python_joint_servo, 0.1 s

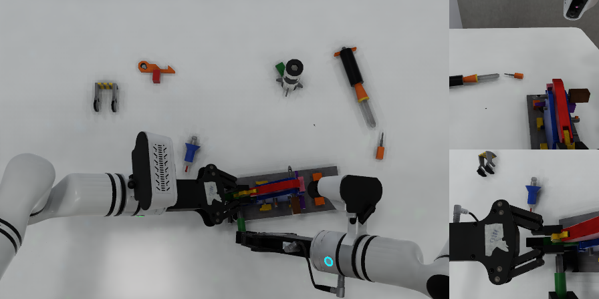R joints 15 101 -145 -90 61 26 35, 242 22 51, 21 70 -68, 5 -71 -71, 11. L joints -36 -102 -45 -38 -135 59 299, 307 27 63, 5 -84 -55, -100 -6 1, 13. Camera 168 60 929, 24 -1 -97, -6 -100 0
right.servo_j([0.270, 1.764, -2.526, -1.562, 1.059, 0.455, 0.618])
right.gripper.move(0.011)
left.servo_j([-0.623, -1.774, -0.792, -0.664, -2.360, 1.022, 5.216])
left.gripper.move(0.013)

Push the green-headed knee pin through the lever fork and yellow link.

right.servo_j([0.293, 1.764, -2.525, -1.539, 1.095, 0.443, 0.599])
right.gripper.move(0.000)
